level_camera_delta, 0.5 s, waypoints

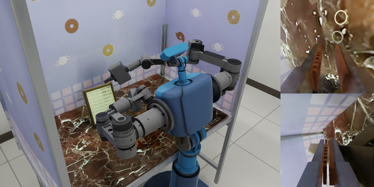R -222 877 1421, -86 49 -12, 49 87 6, 2. L -58 1051 1383, -21 83 52, 30 56 -77, 14. Camera 1108, 0 56 83, 100 0 0

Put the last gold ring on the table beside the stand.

R500500500500500500501 L413380461539478526498
